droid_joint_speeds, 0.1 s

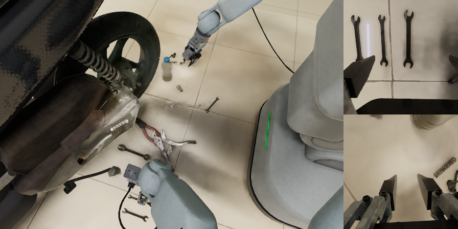R joints -22 36 -51 75 14 -29 -25, 460 -351 72, 26 3 -97, 91 -34 24, 32. L joints 12 -34 66 -83 -109 27 -31, 432 328 92, 21 0 -98, 1 -100 0, 101. Camera 297 408 956, 14 -43 -89, -95 -31 0

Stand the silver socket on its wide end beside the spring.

[0.29, 0.14, -0.51, 0.31, -0.79, -0.22, -0.24, 0.68, 0.00, 0.00, 0.00, 0.00, 0.00, 0.00, 0.00, 0.00]
